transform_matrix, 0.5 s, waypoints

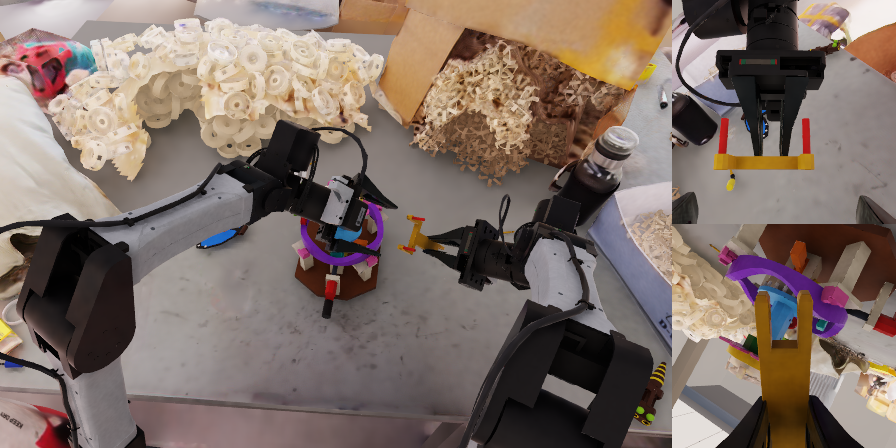R 369 -210 173, 44 78 -45, -86 21 -47, 20. L 353 -117 229, -8 -94 -33, -85 24 -46, 77. Camera -48 -95 761, 60 7 -80, 12 -99 0
right matrix: 0.269 -0.856 0.441 0.369 -0.595 0.213 0.775 -0.210 -0.758 -0.471 -0.452 0.173; gripper: 0.020
left matrix: -0.512 -0.855 -0.084 0.353 -0.244 0.239 -0.940 -0.117 0.824 -0.461 -0.331 0.229; gripper: 0.077

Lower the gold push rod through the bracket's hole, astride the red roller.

right matrix: 0.285 -0.853 0.438 0.374 -0.561 0.221 0.797 -0.209 -0.777 -0.473 -0.415 0.173; gripper: 0.009
left matrix: -0.529 -0.847 -0.058 0.363 -0.254 0.223 -0.941 -0.121 0.810 -0.483 -0.333 0.230; gripper: 0.078
